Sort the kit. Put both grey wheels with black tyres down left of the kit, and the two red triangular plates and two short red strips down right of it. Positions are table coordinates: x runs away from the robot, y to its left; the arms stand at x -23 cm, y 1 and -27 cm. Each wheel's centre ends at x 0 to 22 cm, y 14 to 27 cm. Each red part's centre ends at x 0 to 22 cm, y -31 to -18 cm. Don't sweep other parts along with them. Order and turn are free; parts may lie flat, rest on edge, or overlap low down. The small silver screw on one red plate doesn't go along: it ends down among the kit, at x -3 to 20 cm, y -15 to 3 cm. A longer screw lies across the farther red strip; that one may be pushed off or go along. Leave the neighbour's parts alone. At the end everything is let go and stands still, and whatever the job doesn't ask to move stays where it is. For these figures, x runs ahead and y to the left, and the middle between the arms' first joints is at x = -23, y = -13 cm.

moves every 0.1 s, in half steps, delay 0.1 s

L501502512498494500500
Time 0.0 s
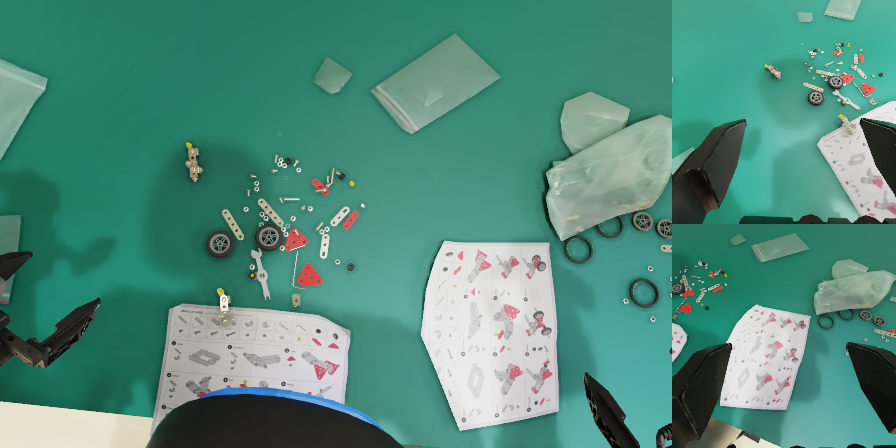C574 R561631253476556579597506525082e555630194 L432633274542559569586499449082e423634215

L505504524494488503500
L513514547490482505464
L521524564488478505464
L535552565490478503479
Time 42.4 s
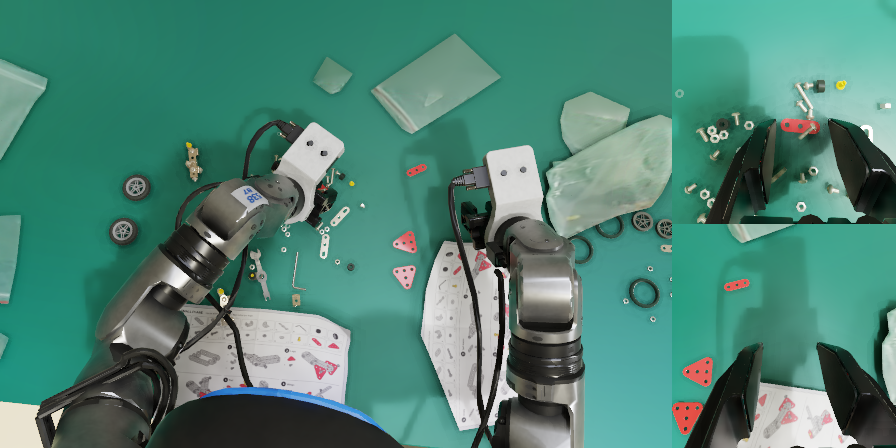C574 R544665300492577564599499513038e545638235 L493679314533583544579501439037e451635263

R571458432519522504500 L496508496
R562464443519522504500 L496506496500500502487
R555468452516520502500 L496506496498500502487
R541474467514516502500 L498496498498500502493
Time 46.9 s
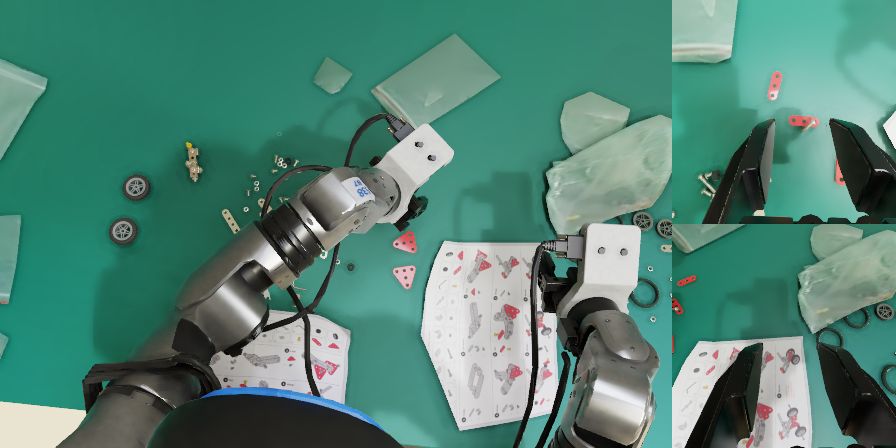C574 R558658286504567574600501494038e548642220 L519667310541583537565502424039e469626268

L445458494
L457474497
L470484497
L485492496
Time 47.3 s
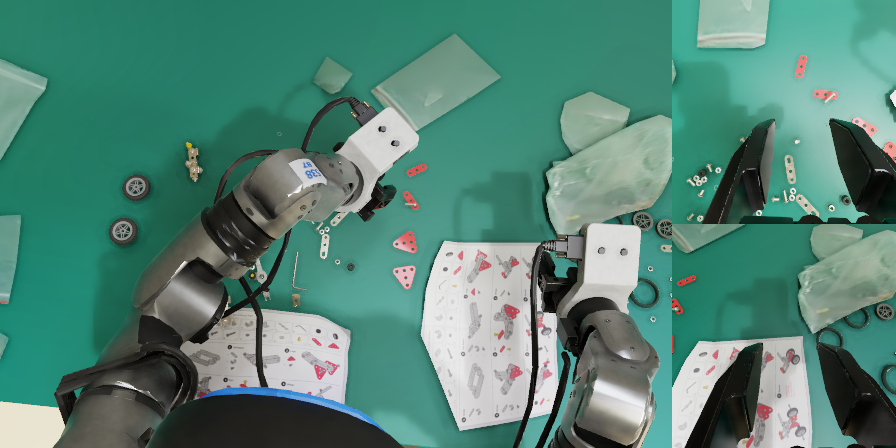C574 R558658286504567574600501494038e548642220 L510662310541584537564502423039e461627269

L494496499
L498498498
hold
hold
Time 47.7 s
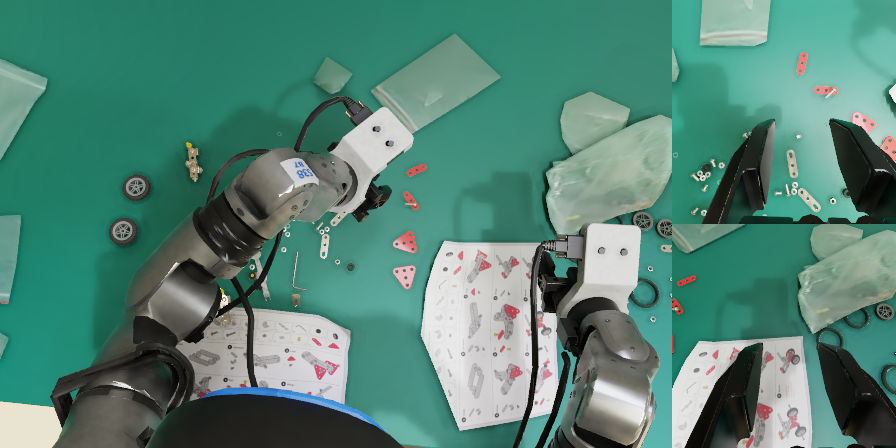C574 R558658286504567574600501494038e548642220 L510661310541584536564502423039e460627269

hold
hold
hold
hold
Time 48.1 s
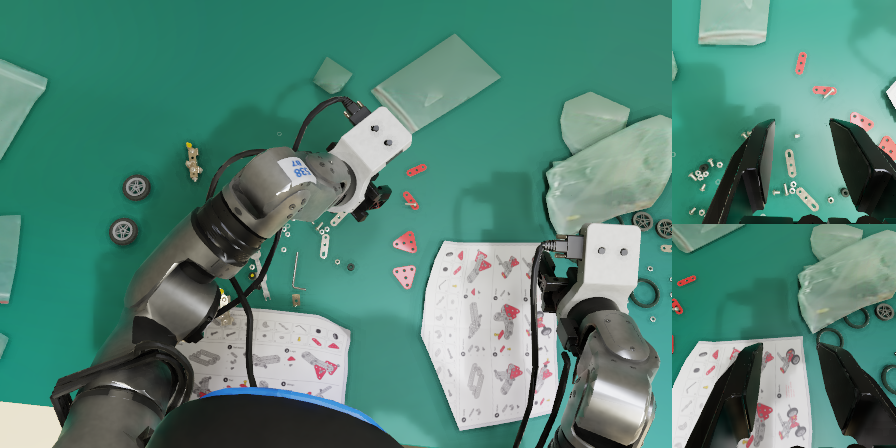C574 R558658286504567574600501494038e548642220 L510661310542583536564501423039e460627269

hold
hold
hold
hold
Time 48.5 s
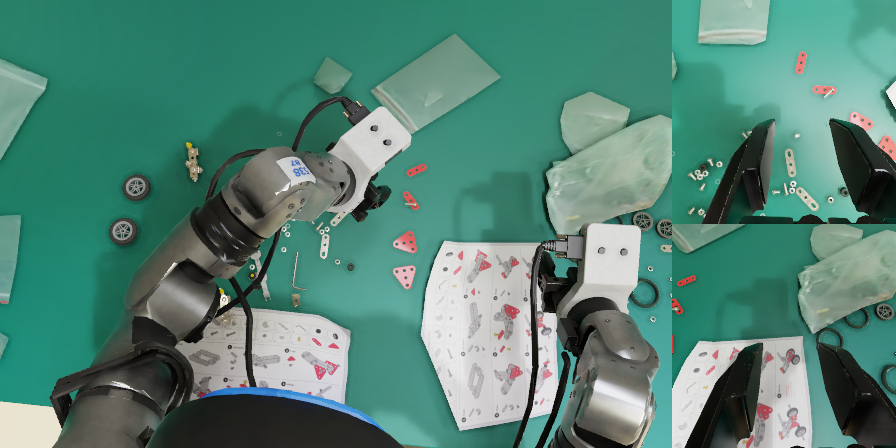C574 R558658286504567574600501494038e548642220 L509661310542584536564500423039e460627269

hold
hold
hold
hold
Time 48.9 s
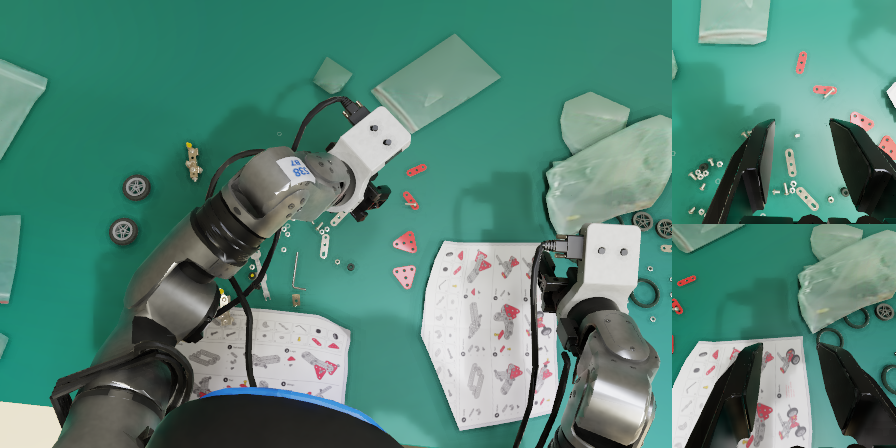C574 R558658286504567574600501494038e548642220 L509661310542584536564500423039e460627269

hold
hold
hold
hold
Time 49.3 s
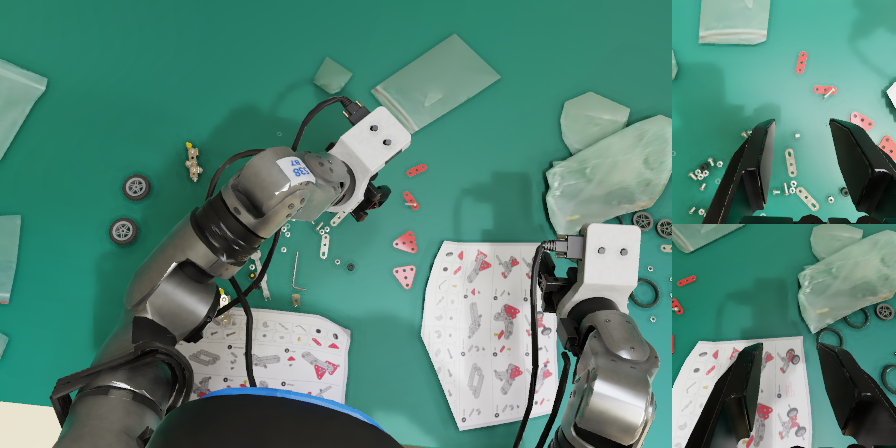C574 R558658286504567574600501494038e548642220 L509661310542584536564501423039e460627269

done
